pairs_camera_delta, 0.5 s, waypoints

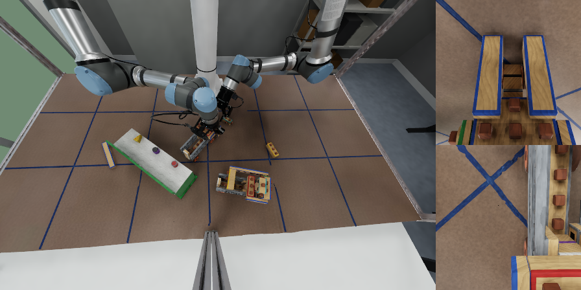R -19 -78 738, 8 25 97, -81 -55 21, 25. L -23 -156 760, -45 81 38, 81 55 -20, 87. Camera 809, 5 -42 -91

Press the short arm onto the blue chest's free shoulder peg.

R: position x=-1 y=-4 z=-19 rotation rx=-0.2 ry=+0.0 rz=+0.0 grip=+1 | L: position x=+8 y=-14 z=-6 rotation rx=+0.1 ry=-0.2 rz=-0.1 grip=+1
